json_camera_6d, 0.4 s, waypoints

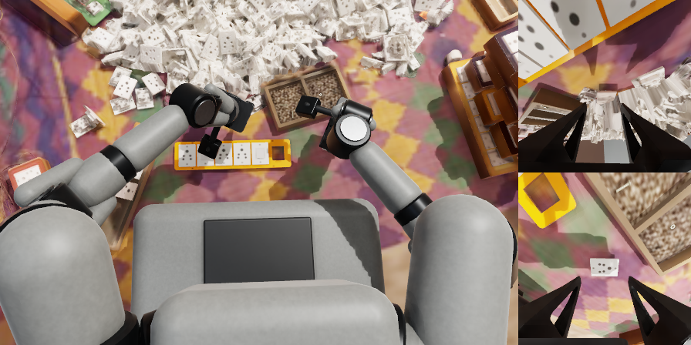R 181 -84 923, -2 22 97, 40 -89 21, 74. L -64 -151 931, 7 -21 98, -91 -42 -2, 54. Camera 939, 3 -21 -98
{"right": {"position": [0.181, -0.084, 0.923], "rotation": [-0.917, -0.393, 0.069, 0.398, -0.893, 0.211], "gripper": 0.074}, "left": {"position": [-0.064, -0.151, 0.931], "rotation": [-0.414, 0.884, 0.217, -0.908, -0.419, -0.024], "gripper": 0.054}}

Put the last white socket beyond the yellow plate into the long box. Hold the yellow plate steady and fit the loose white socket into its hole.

{"right": {"position": [0.181, -0.076, 0.954], "rotation": [-0.917, -0.394, 0.065, 0.398, -0.893, 0.211], "gripper": 0.075}, "left": {"position": [-0.068, -0.165, 0.967], "rotation": [-0.420, 0.879, 0.225, -0.905, -0.426, -0.028], "gripper": 0.054}}
